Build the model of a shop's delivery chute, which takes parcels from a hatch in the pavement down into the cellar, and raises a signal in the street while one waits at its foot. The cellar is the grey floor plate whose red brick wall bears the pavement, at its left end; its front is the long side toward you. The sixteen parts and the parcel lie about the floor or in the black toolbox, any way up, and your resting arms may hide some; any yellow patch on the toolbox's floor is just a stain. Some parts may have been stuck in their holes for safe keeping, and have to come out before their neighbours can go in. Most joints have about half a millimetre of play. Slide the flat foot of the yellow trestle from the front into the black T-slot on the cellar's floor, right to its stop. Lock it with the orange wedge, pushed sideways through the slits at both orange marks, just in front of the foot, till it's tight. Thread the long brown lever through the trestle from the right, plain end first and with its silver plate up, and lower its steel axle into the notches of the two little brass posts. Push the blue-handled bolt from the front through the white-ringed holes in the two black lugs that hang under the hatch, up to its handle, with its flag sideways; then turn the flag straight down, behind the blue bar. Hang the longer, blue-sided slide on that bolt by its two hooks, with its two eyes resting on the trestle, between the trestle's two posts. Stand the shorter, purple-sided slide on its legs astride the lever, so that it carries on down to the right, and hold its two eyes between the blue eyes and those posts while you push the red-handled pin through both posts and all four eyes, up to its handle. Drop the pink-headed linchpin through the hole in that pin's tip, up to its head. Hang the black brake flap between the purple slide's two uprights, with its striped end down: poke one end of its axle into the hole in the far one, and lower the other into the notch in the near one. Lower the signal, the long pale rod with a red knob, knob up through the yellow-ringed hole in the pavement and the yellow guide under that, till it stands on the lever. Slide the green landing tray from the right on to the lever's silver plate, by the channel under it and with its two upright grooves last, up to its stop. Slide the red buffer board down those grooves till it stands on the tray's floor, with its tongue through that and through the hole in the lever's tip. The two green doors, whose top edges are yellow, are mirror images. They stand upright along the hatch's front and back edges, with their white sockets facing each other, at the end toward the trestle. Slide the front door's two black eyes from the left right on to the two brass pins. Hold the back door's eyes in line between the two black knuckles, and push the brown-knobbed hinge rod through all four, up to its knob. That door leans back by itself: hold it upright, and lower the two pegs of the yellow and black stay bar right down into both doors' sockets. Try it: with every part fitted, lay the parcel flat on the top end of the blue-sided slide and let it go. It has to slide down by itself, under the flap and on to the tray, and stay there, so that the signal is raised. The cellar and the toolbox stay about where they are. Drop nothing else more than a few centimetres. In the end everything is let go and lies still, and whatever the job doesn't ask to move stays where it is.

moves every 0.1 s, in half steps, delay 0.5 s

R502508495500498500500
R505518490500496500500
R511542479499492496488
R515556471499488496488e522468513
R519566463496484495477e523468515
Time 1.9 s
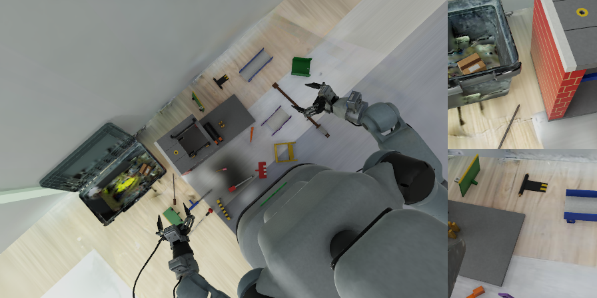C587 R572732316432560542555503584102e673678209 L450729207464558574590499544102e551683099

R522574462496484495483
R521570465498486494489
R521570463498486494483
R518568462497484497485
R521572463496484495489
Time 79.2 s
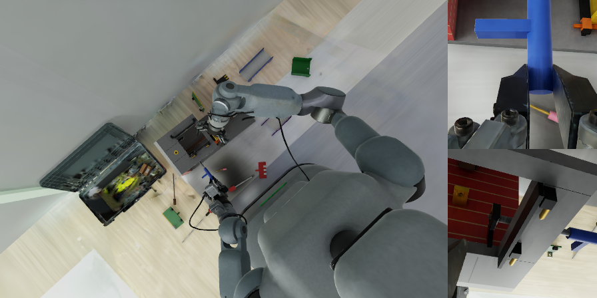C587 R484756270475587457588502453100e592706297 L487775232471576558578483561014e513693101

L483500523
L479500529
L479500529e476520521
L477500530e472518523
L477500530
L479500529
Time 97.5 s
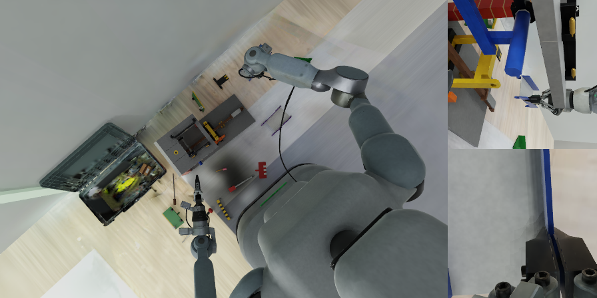C587 R539803363508598518582504444003e607694309 L471765234485523596507403525100e494683100

R473482473508462510497 L509472495495474498500
R474478480510462509497 L509476497495478498500
R474480475508460510497 L508484497497486499500e556510497
R476482475507460508497 L506488500499492498500e556508497
R479482478509460507497 L498496494
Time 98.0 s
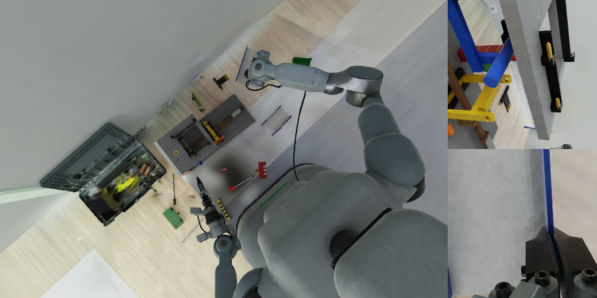C587 R534800356494597525596512476003e618692309 L473757231456531584500406535101e507680094

R476480475510460509497 L497496499
R479482476507462508497 Le525504499
R478484474507462508497e524492496 Le532504501
R477486477510462509497e522494496 L499502496
R477488477508462510497
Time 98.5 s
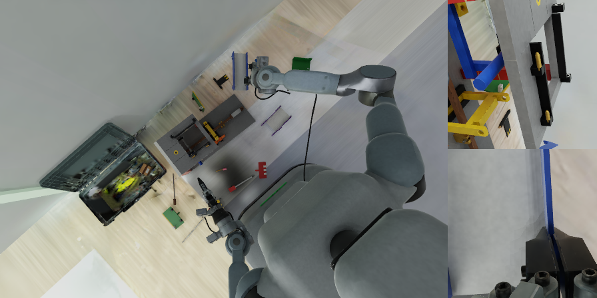C587 R528796350477594527597520512003e626689309 L474753231447534578495407537101e517682094

R479490476507462508497
R479490478507462508497 Le522502501
R475490479509462507497 Le523502500
R478490480509462507497
R478492480507462508497
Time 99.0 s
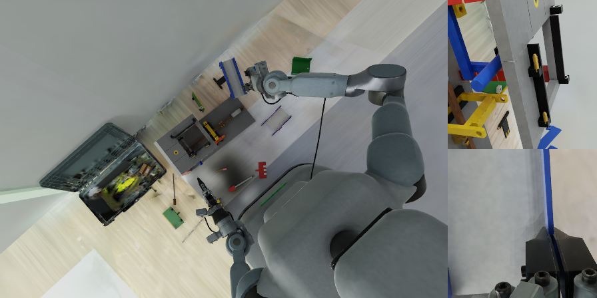C587 R523794343462590523585524546003e631686309 L474753231447534578495407537101e522683094

R482494485509462507497
R480494486509462507497
R479492484509462507497
R479492484509464507497 Le513502502
R479492482508462510497 Le515502501
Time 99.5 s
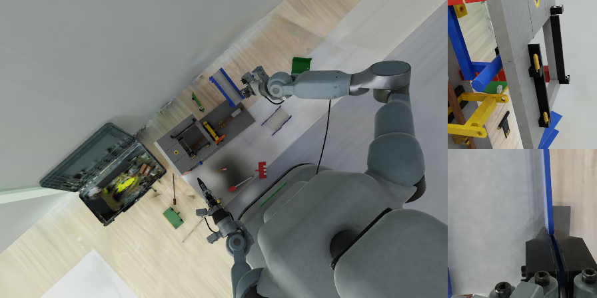C587 R517793335449585512559525576003e632683311 L474753230447534578495407537101e524683094

R476492481508462510497
R477494485509464507497
R475492484509462507497
R475492484510462509497
R477492485510462509497
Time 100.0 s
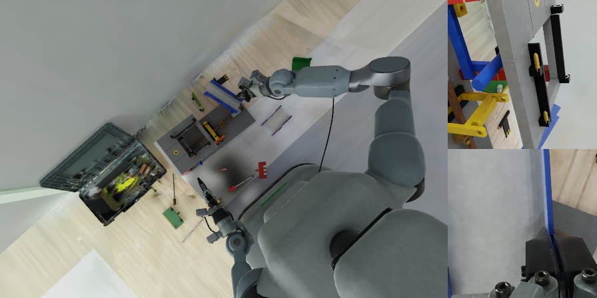C587 R513793328442581499531523592003e630681313 L474753231447534578494407537101e525683094

R479494482507462508497
R477494483507462508497e472508504
R476494487509464507497e469510503
R476498485510464509497
R475500484510462509497
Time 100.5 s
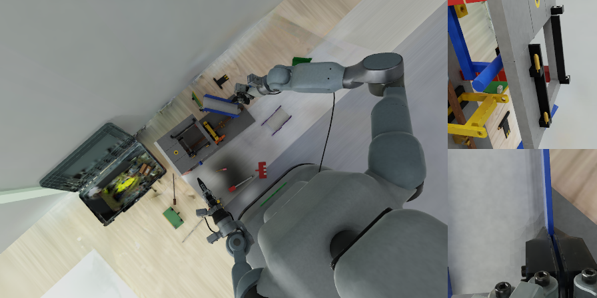C587 R508793321439577483492516598003e624681315 L474753230447534578495407537101e526683094

R477506485507466508497
R479506489506470506497
R485506495506480504497
R484500497505488502497
R486498497503490501497
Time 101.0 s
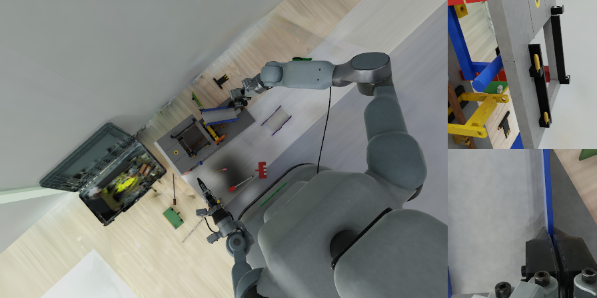C587 R504794315442575469461508592003e616682316 L474753230447534578495407537101e526683094

R483494495501492502497
R487494498503494501497
R489494498503494501497
R487492494501494504497
R486494497501494504497e492506496
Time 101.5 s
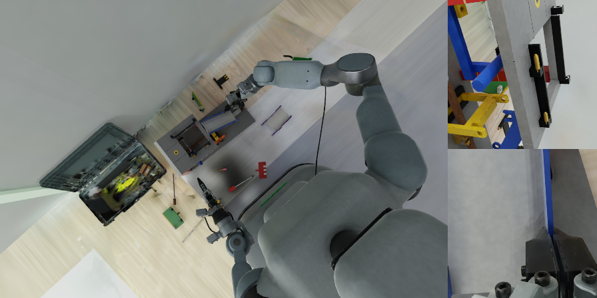C587 R501797311446575462445503584003e608684316 L474753230447534578495407537101e526683094

R492496501
R492492503
R497492503
R497494503
R497494503
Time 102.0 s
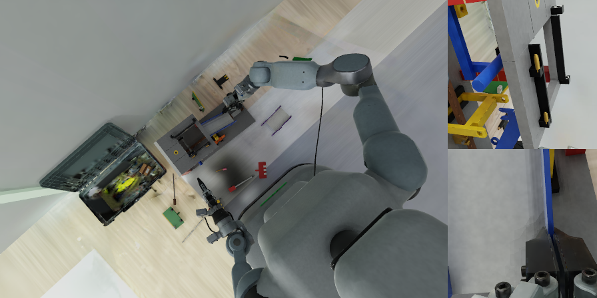C587 R499797309447575460441502581003e606685316 L474753230447534578495407537101e526683094

R497494503
R497492503
R497492503
R497494503
R497494503
R497494503
R497494503
R497494503
R499496503
R499496503
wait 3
R480492486500496500497
R464488471503492501497
R449480459501494502497
R453478458
R457474464
R458472466
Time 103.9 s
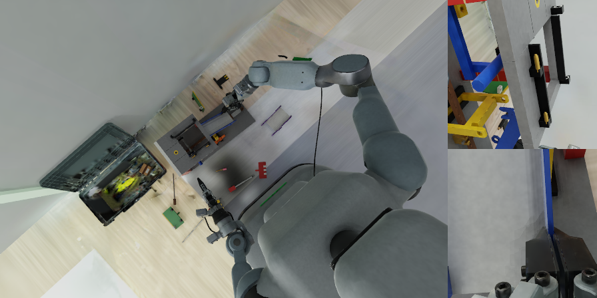C587 R497796309447575460440501580003e604685316 L474753230447534578495407537101e526683094

R465470474
R471470479e497504499
R481468488e504502499
R487470488
R496478489
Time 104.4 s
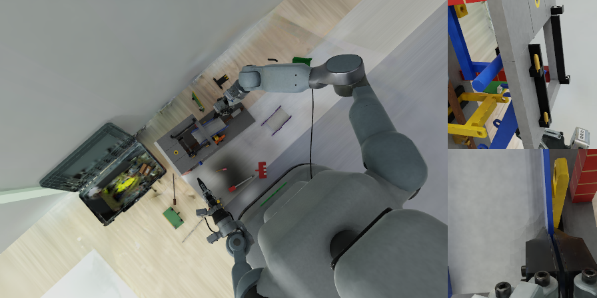C587 R487791300448575459438501579003e600685316 L474753230447534578495407537101e526683094

R494478494
R488484491497498497497
R483484489497496497497
R481490488497496497497
R486498490497498497497
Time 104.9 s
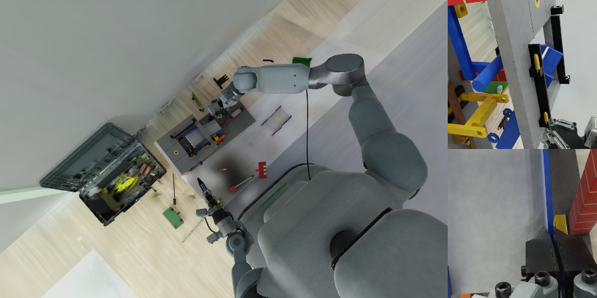C587 R482784297448575458438501579003e599684316 L474753230447534578495407537101e526683094

R488502491497498497497
R494504496
R494504496497500497497
R493506492497498497497
R494506494
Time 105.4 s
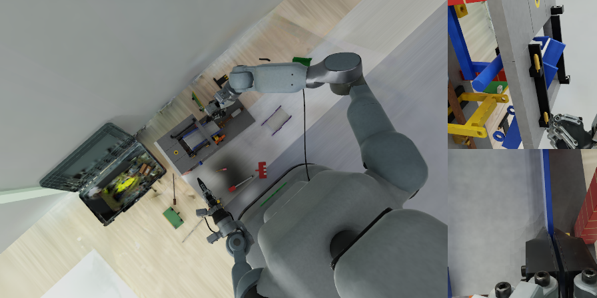C587 R479781295451575455436504577003e596684316 L474753230447534578495407537101e526683094

R497504497499500498497 Le511502500
R499506498 Le511502500
R499504496
R499504496
R502504499
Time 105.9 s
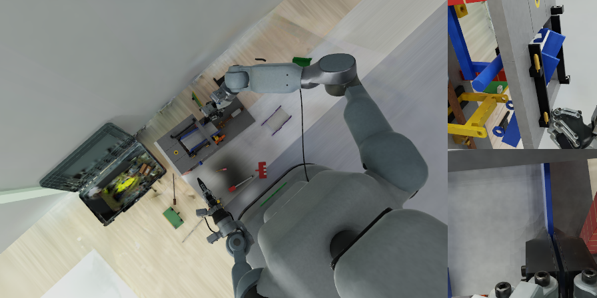C587 R477781293453575453435507576003e593684316 L474753230447534578495407537101e526683094

R502504499
R502504499
R502504499
R502504499
hold
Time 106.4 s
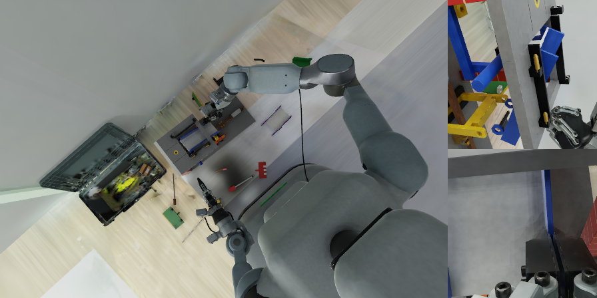C587 R477782293453575453435507576003e592684316 L474753230447534578495407537101e527683094

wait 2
R499500498497500499497
R501500497
R500504500
R501506502
R501508502
R500510500
R500508500
R501504502
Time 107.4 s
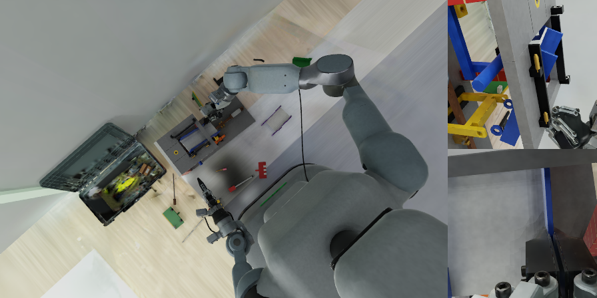C587 R477782293454575452436508576003e591685315 L474753230447534578495407537101e527683094

R501504502504502501497
R501504502508504504497
R503506501509506507497
R505506502509506507497
R504508501506504504497
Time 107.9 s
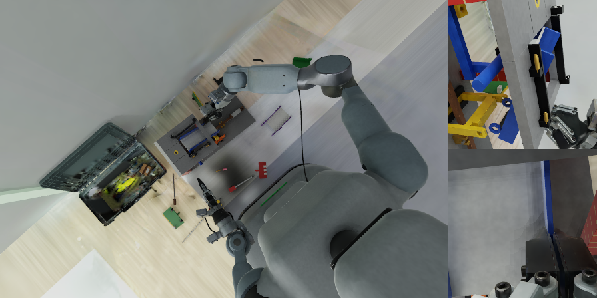C587 R477783293454575453436508576003e592685315 L474753230447534578495407537101e527683094

R501504497
R501504497
hold
hold
hold
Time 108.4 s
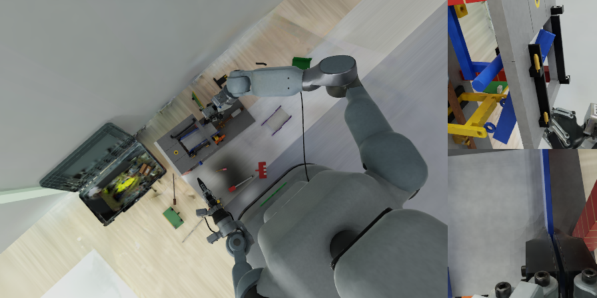C587 R477785294449576459438501579003e594686315 L474753230447534578495407537101e527683094

hold
hold
hold
R500500500500500500522
R500500500500500500522
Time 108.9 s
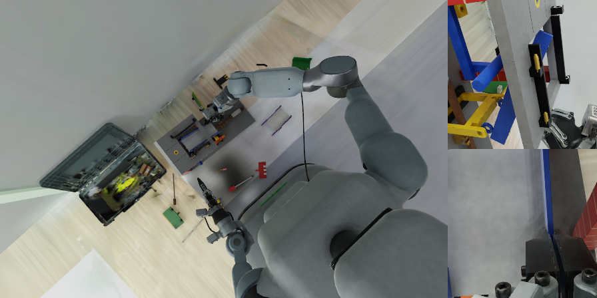C587 R478786293449576459438501579003e595686315 L474753230447534578495407537101e527683094

R500500500500500500518
R500500500500500500506
hold
hold
hold
hold
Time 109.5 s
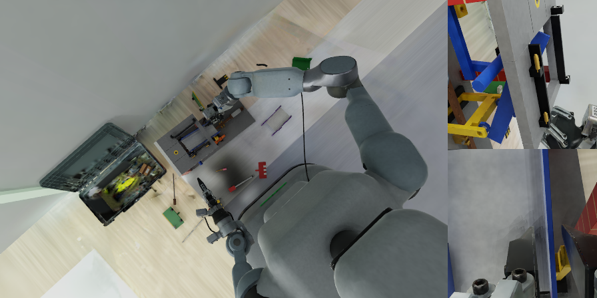C587 R477785293449576459438501579023e595686315 L474753230447534578495407537101e527683094

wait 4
R503498503
R506494504
R515482507
R520470510
R530462500508502499500
R534462483513504500500
R538468452515502501505
R543480436518502498505
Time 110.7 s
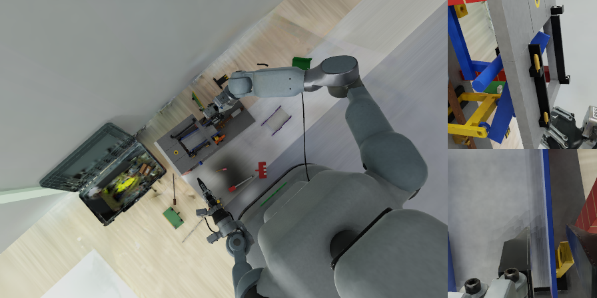C587 R479785294449576459438501579024e598685316 L474753230447534578495407537101e527683094

R536490436512500498500
R531500433508498499500e528512490
R535512438510502498500
R539512424509504497500
R524506449
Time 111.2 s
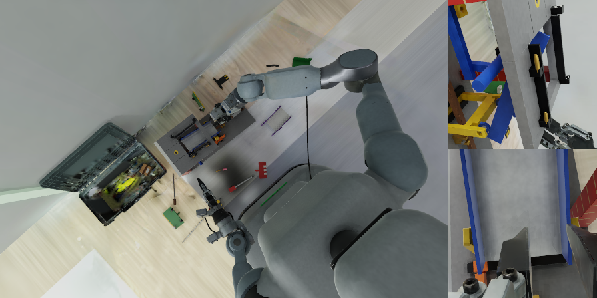C587 R488778291448581472443491581027e609682317 L474753230447534578495407537101e527683094

R526512448
R531520451501502497500
R543528431
R529518451
R529520456499500496500e499504498
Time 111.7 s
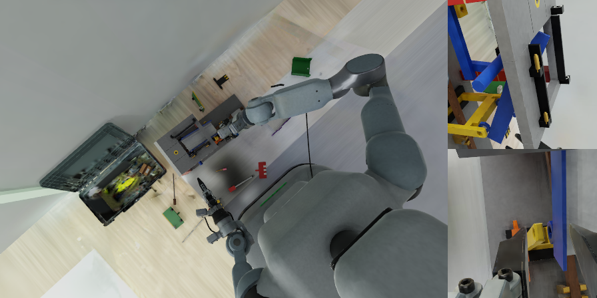C587 R495779276449584479444486581028e616684315 L474753230447534578495407537101e527683094

R532526454499502496500e501506496
R542530434496500495500
R530520453496500495500
R529520451494500496500
R530524449
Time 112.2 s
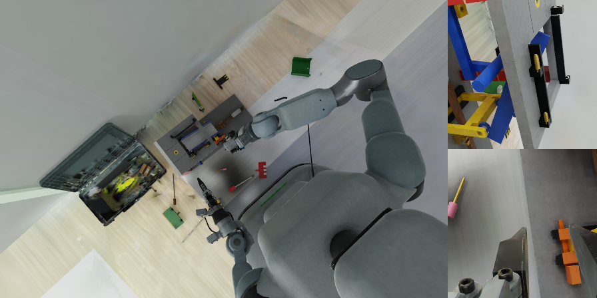C587 R502783266450584481445486582028e618688312 L474753230447534578495407537101e527683094

R541532432494500496500e502514489
R529522451494500496500e493504498
R527520456
R528522454497500497500
R543530431492500495500
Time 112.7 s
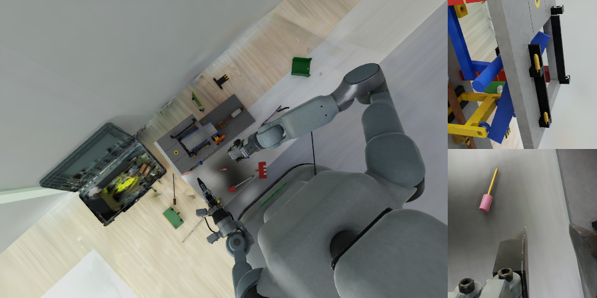C587 R509789255452585480446489583028e619690310 L474753230447534578495407537101e527683094

R530520453
R531522455
R529522451497502497500e493512492
R537526442494500496500e491512493
R524518461
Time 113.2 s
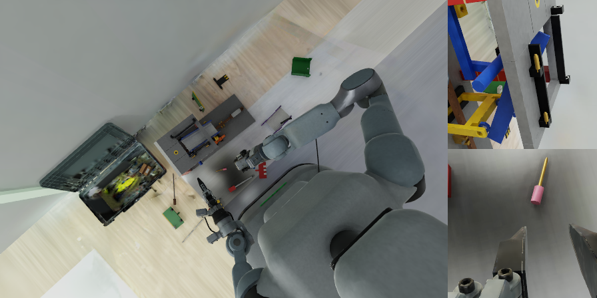C587 R517795243454586477446494584028e620693308 L474753230447534578495407537101e527683094

R520518474499500498500
R520516474497502497500
R518514474e487504500
R514512480e482500504
R510510486
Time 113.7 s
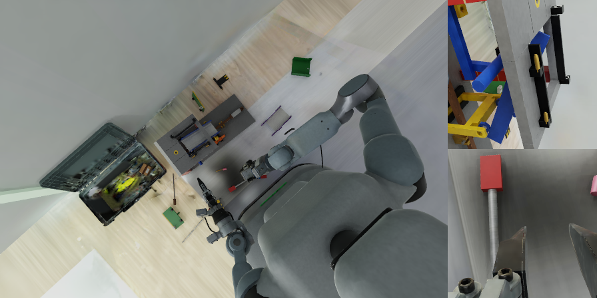C587 R523800232455586475447497585028e620697305 L474753230447534578495407537101e527683094

R509508490
R509508490
R510508486499500498500e483498506
R508508487e479498507
R505506492
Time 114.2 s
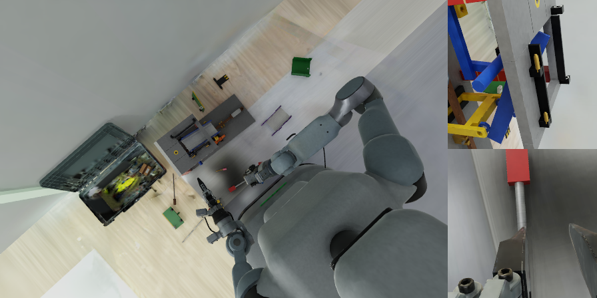C587 R527803227456586474448499585028e618698304 L474753230447534578495407537101e527683094

R504506499
R502504499
hold
hold
hold
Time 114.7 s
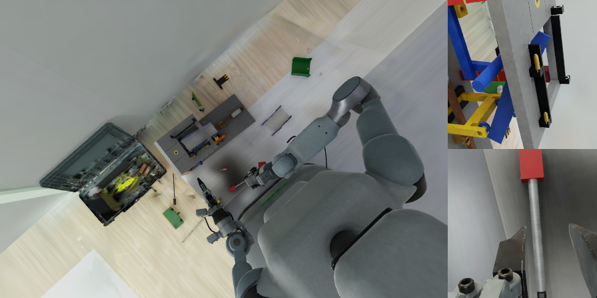C587 R529804224456586474448500585028e617698304 L474753230447534578495407537101e527683094

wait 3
R497508497
R491518493
R484536485
R481548482e459526481
R487536488e464516489
R490532495501500497500
R487532494
R486530490
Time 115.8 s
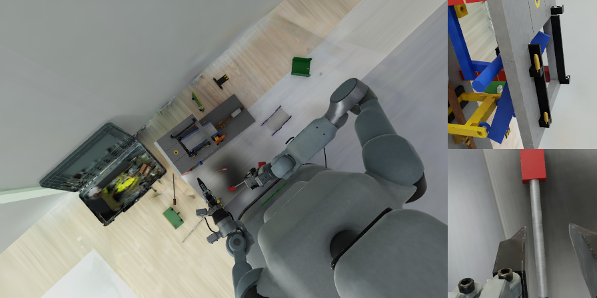C587 R527807223456586474448499585028e614700303 L474753230447534578495407537101e527683094

R493524492
R494520494
R495516493e478502497
R496512495e477500500
R494512500
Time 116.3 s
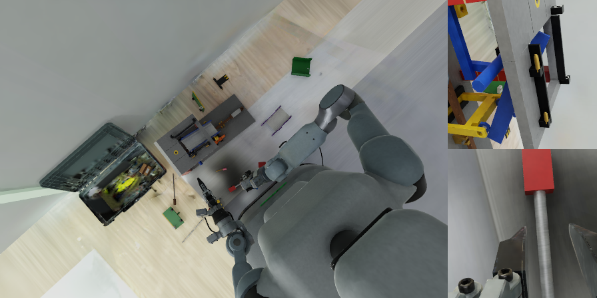C587 R523816220457586474448500585028e607704300 L474753230447534578495407537101e527683094

R494512502
R495510498
R499510496
R502506495
R503504497e490498502
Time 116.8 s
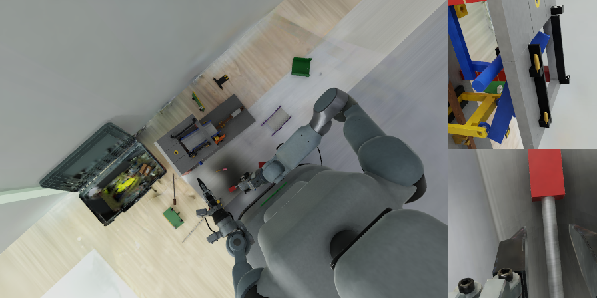C587 R521819218457586474448500585028e603706298 L474753230447534578495407537101e527683094

R503502497e491498503
hold
hold
hold
hold
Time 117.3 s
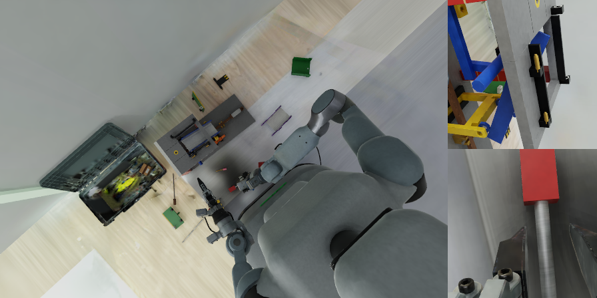C587 R521821218457586474448500586028e601707297 L474753230447534578495407537101e527683094

R500500500500500500472
R500500500500500500472
R500500500500500500481
R500500500500500500492
R500500500500500500492
R500500500500500500492
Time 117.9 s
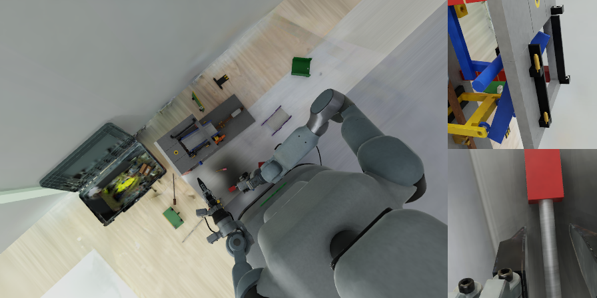C587 R520821218457586474448500585019e600706298 L474753230447534578495407537101e527683094

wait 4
R500496500
R500490500
R500476500
R500464500
R497446510501494502492 L504502501501502502500
R495434521501490502492e495458544 L508504499501506502500
R496432536501484502492e488442555 L515514501502512499491
R500436540503480503492 L519518500504516499491
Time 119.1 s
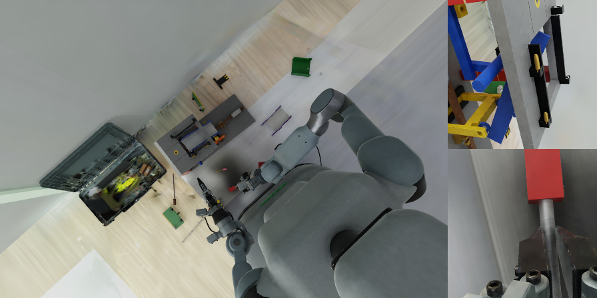C587 R521820218457587474448500585009e600705299 L474753230447534578495407537101e527683094

R498452537503484503492 L514516497503512501493
R499458539501480504492 L516518496503516501487
R501456549503474503492 L525522499504522501488
R498460558505476502492e480426545 L522524496503520501491
R496456553503472503492e477422542 L531530497504526501485
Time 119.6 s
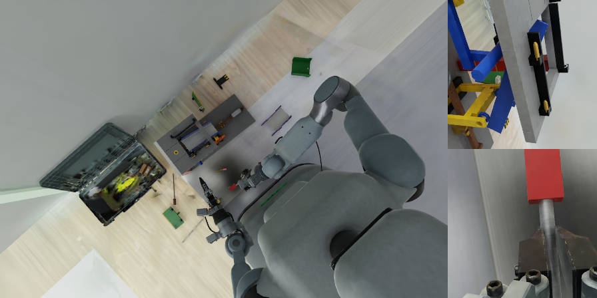C587 R521806225459586471440498580009e600695308 L477755231453532582497406535094e525682093

R501456555504464505491 L542534500507534502487
R499462556506462506492 L541542496507536502478
R500470547506462504492 L542542498507536502485
R499480532506462504492 L542542498507536502479
R497486527508462504492 L542540498507536502486e470528524
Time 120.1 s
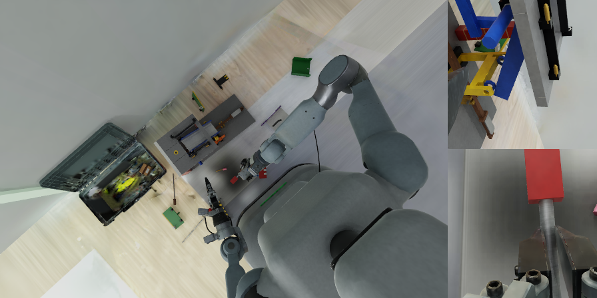C587 R521796235464586464424496565009e597680318 L484759232469527591504405530078e517682093

R500490519506462504492 L539542496507536502482e472532527
R499490522506464504492e478476504 L537540497507534502488
R502492523506464504492e479480501 L538540499507536502488
R496488518504462505492 L540540498507536502494
R497488520506462504492 L536540500508534504500
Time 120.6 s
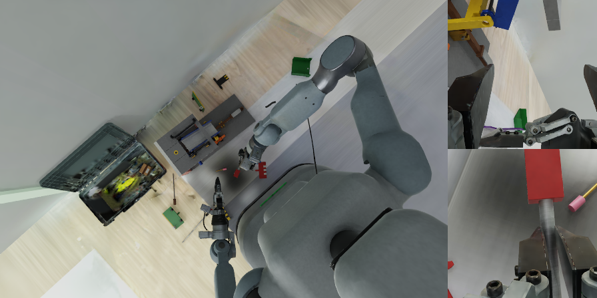C587 R521788245475586456406489532009e590664324 L498768231504519598514403518045e506687099

R497492522508466504492 L536538500507532502500
R498494513505478502492 L522526503503520501500
R500494511503482503492e491494499 L515520507503514501500
R503496509503478501491e493496498 L524516506504516499500
R497494510503480501492 L520516510502514499500
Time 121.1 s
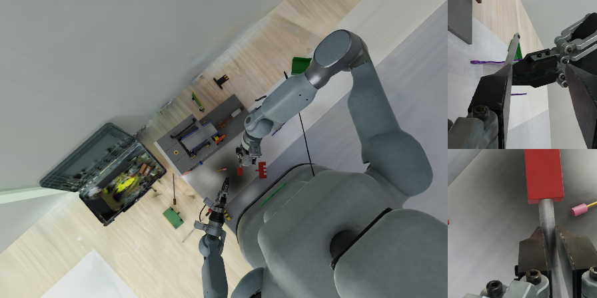C587 R521786248486587453401485501009e584659325 L508776231532512594520402506032e500694106

R492494507501488504491 L510512505501508502500
R496496508501490502492 L509506507503506501500
R500496506503490501492 L511506507
R498498507503490501491 L510506509502504499500
R501496504503490501491 L510508505500506500500
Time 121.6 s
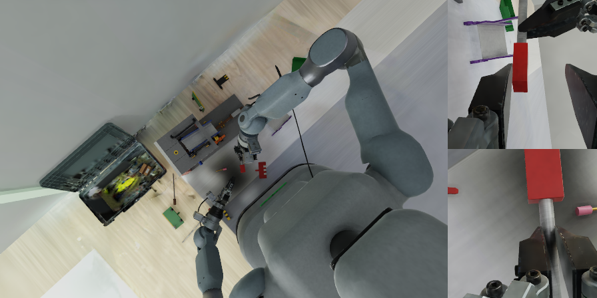C587 R522785251494588454403484481009e580656324 L514781232547510588520402500032e496701114

R501498504502494499492 L506504504
R501498504500494500492 L505502507
R501498502500492500491 L507502508
R501500504 L507502508
L503500503
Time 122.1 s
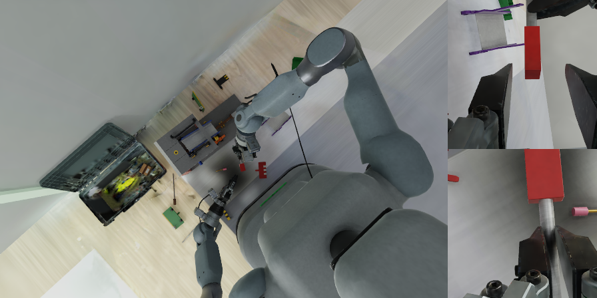C587 R521784252496589454405482473009e577654324 L517782234551509586521402498032e495703117

hold
hold
hold
hold
hold
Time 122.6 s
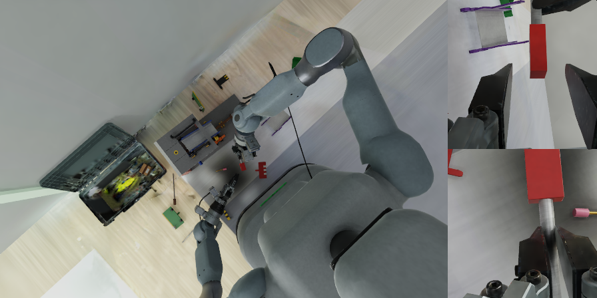C587 R522783253498589454407482469009e576653324 L518782235551509585521402498032e495704118

hold
L505502507
L507502512
L516500526
L520500533499502498500
L517498524
L511500519
L511502519
L514500521
L509500512
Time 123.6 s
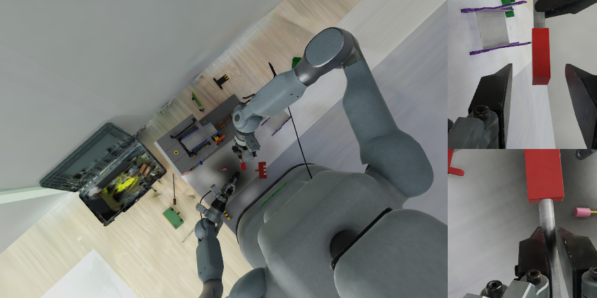C587 R522784253498589454407482469009e576653324 L521783239552509585520402498032e496705120

L508500510
L506502511
L507500512
L507502512
L507502508
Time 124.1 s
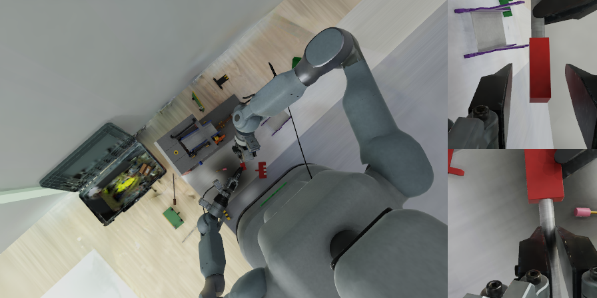C587 R522784253498589454407482469009e576653324 L523783243552509585520402498032e497708122

L506502506
L505502507
L504500505
L501500504
hold
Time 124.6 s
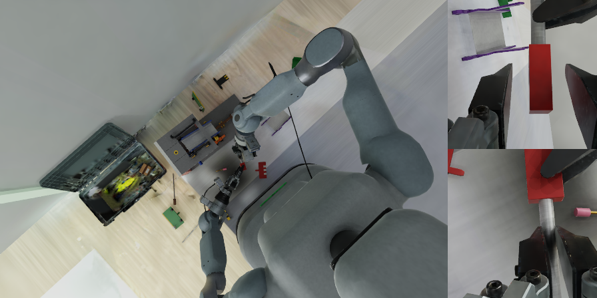C587 R522784253498589454407482469009e576653324 L524783246552509585520402498032e498709123

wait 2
L502500499499500498469
L502502499500500500469
L500500500500498500480
L500500500500498500489
L500500500500500500489
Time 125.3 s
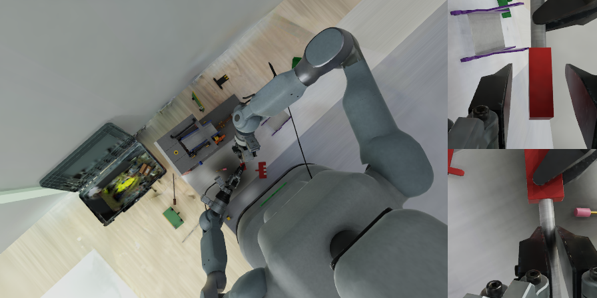C587 R522784253498589454407482469009e576653324 L525783247552509585520402498032e498709124

L498500501500500500489
hold
hold
hold
hold
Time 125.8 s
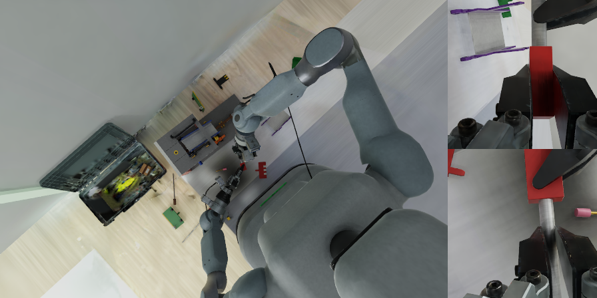C587 R522784253498589454407482469009e576653324 L525784247552509585520402499012e498709124

R498500501501500502516
R498500501501500502516
R500500500500500500514
R500500500500500500505
hold
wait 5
